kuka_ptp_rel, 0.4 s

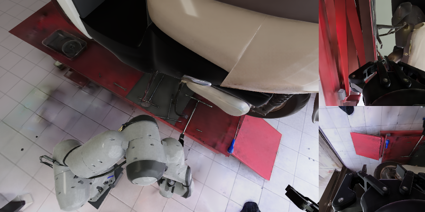R joints -4 -62 -7 -159 -3 126 -8, 352 -394 729, 48 0 -88, 2 100 1, 89. L joints -38 51 -24 -131 115 76 -76, 422 27 345, 98 21 -5, 8 -11 99, 15. Camera 179 47 1296, 34 20 -92, 52 -86 0

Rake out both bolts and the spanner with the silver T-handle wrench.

L: PTP_REL {A1 0.07, A2 -0.37, A3 0.06, A4 -0.28, A5 0.07, A6 0.28, A7 -0.11}
L: GRIP(0.0)
